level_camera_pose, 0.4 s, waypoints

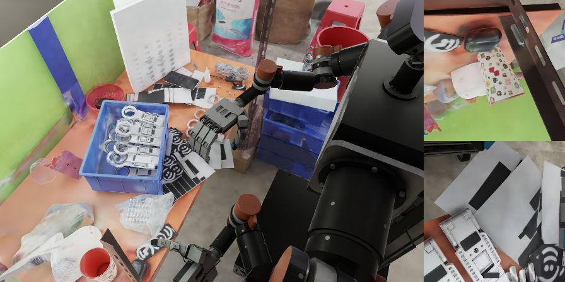R 42 992 700, 0 99 -13, 98 3 20, 89, tips -100 -50 144, -131 -157 144, -103 -174 142, -74 -188 139. L -167 891 237, -84 33 42, -33 30 -90, 144, tips -105 35 147, -157 204 127, -127 222 126, -95 234 127. Camera 1039, 0 80 59, 100 0 0
R510748425500599487598503520089t500500500i500500500m500500500r500500500 L458723309416533542467530410144t500500500i500500500m500500500r500500500

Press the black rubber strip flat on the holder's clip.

R510749424500599487598503522091t500499500r500501500
